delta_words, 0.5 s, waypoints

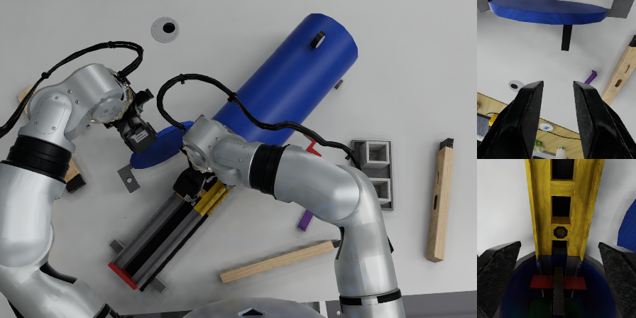R -44 740 153, -2 100 -1, -78 -1 63, 67. L -170 643 222, -3 99 17, -80 8 -59, 25. Camera 839, 0 97 23, 100 0 0

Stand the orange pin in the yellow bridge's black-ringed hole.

R right 42 up 58 near 4 tipaway 1 ccw 10 tipright 1 close 21 L right 11 up 11 near 3 tipnear 1 ccw 9 tipright 10 open 1
